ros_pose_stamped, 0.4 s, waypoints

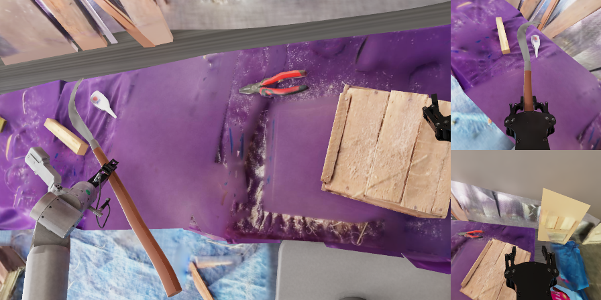R 472 -223 216, 82 11 -57, 14 -99 0, 70. L 350 560 109, 41 38 -83, 76 -64 9, 26. Camera 302 -195 849, 13 49 -86, 8 -87 -48
right_pose: {position: {x: 0.4716, y: -0.2231, z: 0.2163}, orientation: {x: -0.883, y: -0.062, z: -0.464, w: 0.031}}
right_gripper: {position: 0.0700}
left_pose: {position: {x: 0.3503, y: 0.5603, z: 0.1094}, orientation: {x: -0.862, y: -0.416, z: -0.277, w: 0.084}}
left_gripper: {position: 0.0256}

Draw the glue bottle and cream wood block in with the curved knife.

left_pose: {position: {x: 0.3522, y: 0.5594, z: 0.0883}, orientation: {x: -0.863, y: -0.422, z: -0.265, w: 0.079}}
left_gripper: {position: 0.0000}
